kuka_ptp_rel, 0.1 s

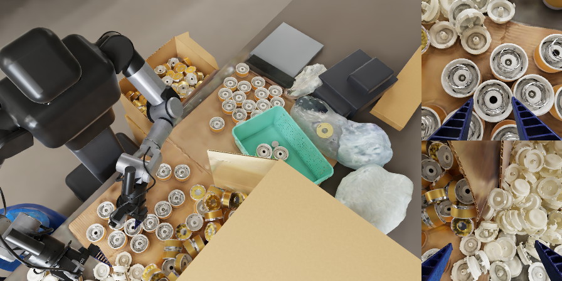R joints 2 -49 -13 -126 -50 61 -85, 434 -330 213, 77 19 -61, 25 -97 1, 103. L joints -48 14 -51 -94 41 69 96, 332 -150 89, 15 -56 -82, -97 -25 -1, 50. Camera 732 -133 1288, -30 34 -89, 75 66 0

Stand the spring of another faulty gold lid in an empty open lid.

L: PTP_REL {A1 0.46, A2 -0.22, A3 -0.43, A4 1.44, A5 -0.17, A6 -1.40, A7 0.85}
L: GRIP(51.5)
